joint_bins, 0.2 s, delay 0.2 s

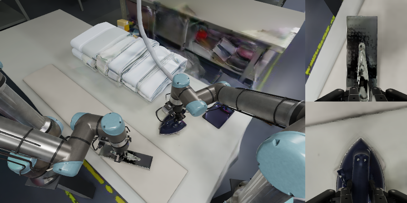R joints 124 -79 112 -123 -90 78, 351 -124 106, 1 0 -100, 69 72 0, 32. L joints -4 -94 126 -122 -90 3, 102 109 118, 0 0 -100, 99 -13 0, 17. Camera -165 -65 918, 61 8 -79, 12 -99 0

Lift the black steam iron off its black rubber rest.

128 128 127 129 128 128 0 128 128 128 128 128 128 0
